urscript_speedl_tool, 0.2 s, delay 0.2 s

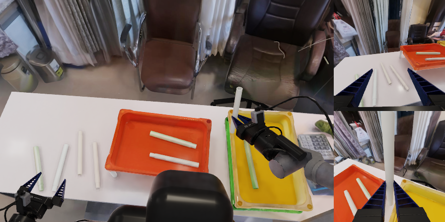R 271 905 474, -45 34 83, 89 13 43, 21. L -456 955 238, 26 17 95, 96 0 -26, 103. Camera 1204, -1 87 49, 100 1 0

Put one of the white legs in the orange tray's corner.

speedl(in_tool([-0.053, -0.079, 0.170, 0.43, 0.59, -0.31]), a=5) # right
rq_move(255) # right
speedl(in_tool([0.000, 0.000, 0.000, 0.00, 0.00, 0.00]), a=5) # left
rq_move(0) # left
